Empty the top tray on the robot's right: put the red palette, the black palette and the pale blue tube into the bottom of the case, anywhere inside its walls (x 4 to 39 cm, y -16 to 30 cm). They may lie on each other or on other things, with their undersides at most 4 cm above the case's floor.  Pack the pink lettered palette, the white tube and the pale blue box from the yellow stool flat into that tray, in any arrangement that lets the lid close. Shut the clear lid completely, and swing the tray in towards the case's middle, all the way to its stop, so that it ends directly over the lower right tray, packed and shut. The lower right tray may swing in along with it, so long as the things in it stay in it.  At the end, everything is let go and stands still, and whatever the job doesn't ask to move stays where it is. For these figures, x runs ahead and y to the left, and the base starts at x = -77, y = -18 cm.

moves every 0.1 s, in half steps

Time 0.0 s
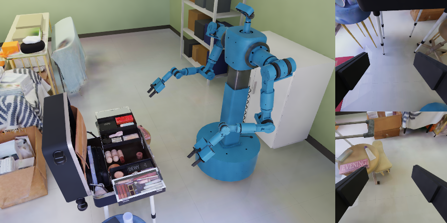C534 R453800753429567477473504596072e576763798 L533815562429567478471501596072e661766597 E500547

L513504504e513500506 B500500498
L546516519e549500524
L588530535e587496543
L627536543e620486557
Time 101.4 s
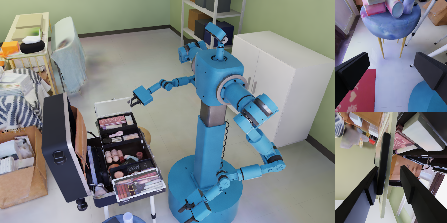C534 R425764656422529445562536431032e553750728 L514821463429567479472500596072e640755501 E500547

R507498477517492512500
R508496475522492515500
R509498480517494512500
R509500478517494514500
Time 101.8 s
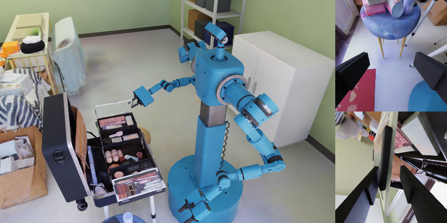C534 R427763651422530445561552440032e553751727 L514821463429567479472500596072e640755501 E500547

R508502475522492515500
R509504478517492512500
R509508480515494511500
R509512480519494512500
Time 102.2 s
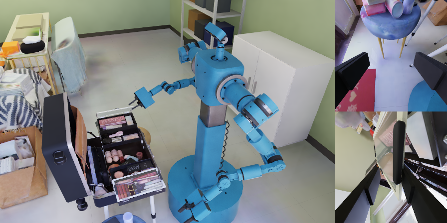C534 R428763646422529445558566452032e554752724 L514821463429567479472500596072e640755501 E500547

R511512478519492514500e502502494
R511512478519492514500
R510514476519492512500
R507510477517494512500
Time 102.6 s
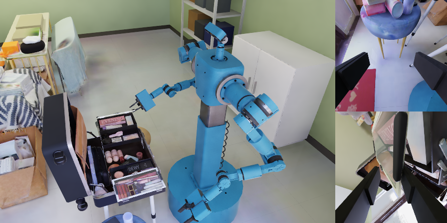C534 R430766642422529445553578466032e554753722 L514821463429567479472500596072e640755501 E500547

R509510478519494512500
R510512476519492514500
R509510478517492514500
R509514480519492512500
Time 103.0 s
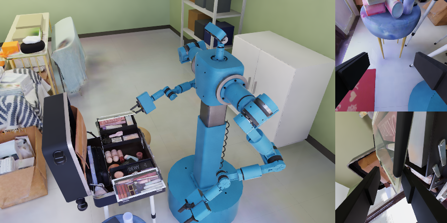C534 R432768637422529445546587481032e555754720 L514821463429567479472500596072e640755501 E500547

R510518480521492513500
R510514482519494514500
R509516484519494514500
R509522484520492515500e504502495
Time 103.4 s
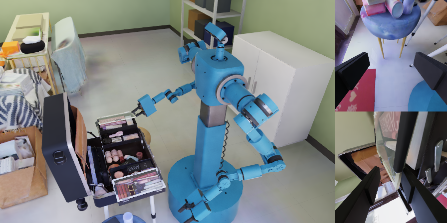C534 R434772633421528445536593497032e557755717 L514821463429567479472500596072e640755501 E500547

R508518488517494512500
R512518489517494512500
R516520488519492512500
R514518490518494510500
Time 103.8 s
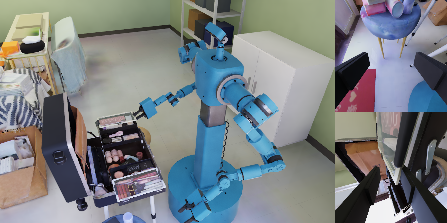C534 R436776631422529445527596512032e559755716 L514821463429567479472500596072e640755501 E500547

R516506503509498505500
R519498514
R518496516
R513496512
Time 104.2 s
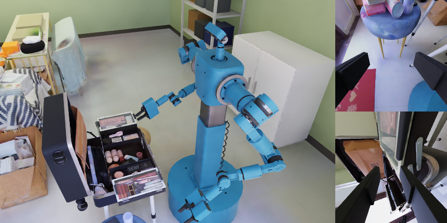C534 R440777632422530445526595514032e562753718 L514821463429567479471500596072e640755501 E500547

R507476538500498500528
R506452567500498500528
R503468545500500500516
R500494513
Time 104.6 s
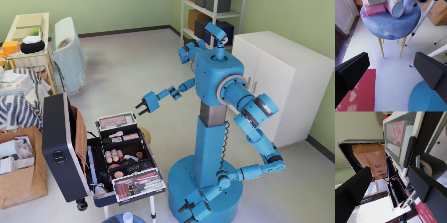C534 R441769642422529445525596514060e563748727 L514821463429567479471500596072e640755501 E500547

hold
hold
hold
R497504501499500502500e503502497
R488514511501500504500e505504491
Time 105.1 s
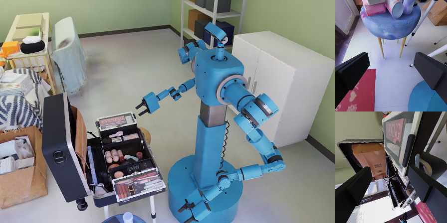C534 R441771642422528444525596514060e563748727 L514821463429567479472500596072e640755501 E500547

R478526522499500508500e504508487
R471534533497498510500e505510483
R470544541496498511500e505512478
R477544547496500511500e508514473
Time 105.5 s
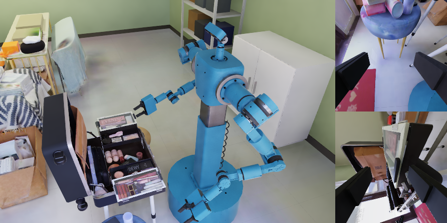C534 R435778649421520442516598512060e564750723 L514821463429567479472500596072e640755501 E500547

R484544551495502509500e508512473
R491542548496502507500e507510477
R496534539496502505500e504508482
R499518523e501504490
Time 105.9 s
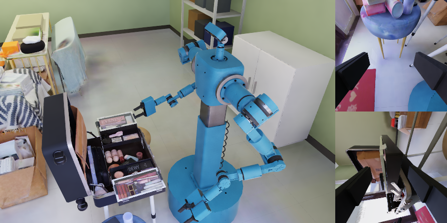C534 R434786658420515442512599509060e565752719 L514821463429567479472500596072e640755501 E500547

R499508510e501502496
hold
hold
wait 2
R494500498
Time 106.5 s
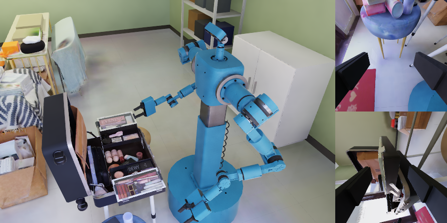C534 R433786659419514443511599509060e565752718 L514821463429567479472500596072e640755501 E500547

R490500497
R489500496
R489502496
R490502497
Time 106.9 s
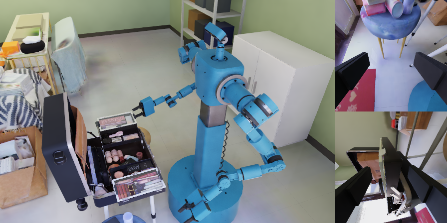C534 R431786658419514443511599508060e563753718 L514821463429567479472500596072e640755501 E500547

R493500496
R492500498
R492500498
R494500498
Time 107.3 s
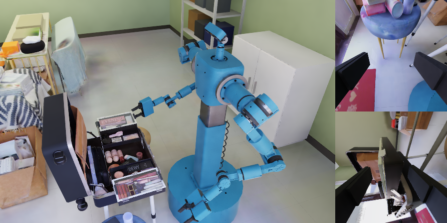C534 R429786657419514443511599508060e562754718 L514821463429567479472500596072e640755501 E500547

R494500498
R494502498
R494502498
R496500499
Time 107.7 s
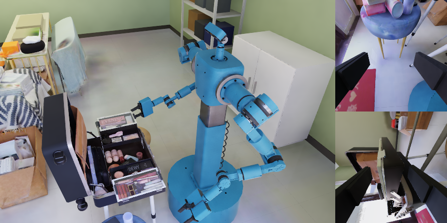C534 R428786657419514443511599508060e561754717 L514821463429567479472500596072e640755501 E500547

R496500499
R494500498
R494500498
R494500498
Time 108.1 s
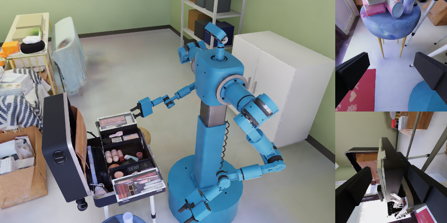C534 R427786657419514443511599508060e560755717 L514821463429567479472500596072e640755501 E500547

R496502499
R496502499
R496500499
R498498499499500502475
